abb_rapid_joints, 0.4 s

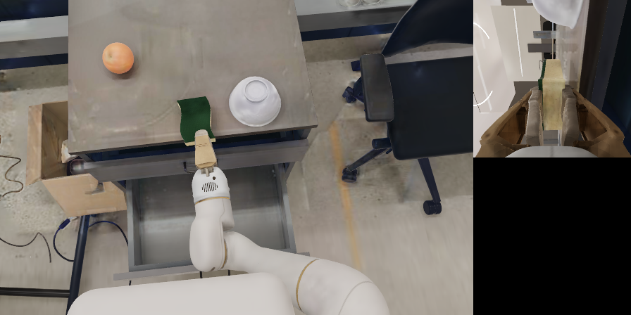R joints -18 2 76 138 -119 68 -126, 489 -16 35, 100 6 -2, -2 0 -100, 17. Camera 157 -63 929, 30 -3 -95, -9 -100 0
MoveAbsJ [-17.6,1.6,75.9,138.1,-119.4,68.3,-125.5], vmax, fine, tool0;
g_MoveTo 16.7;

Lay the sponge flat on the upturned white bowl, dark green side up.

MoveAbsJ [-20.9,-4.9,60.3,132.6,-130.4,51.0,-121.6], vmax, fine, tool0;
g_MoveTo 0.0;
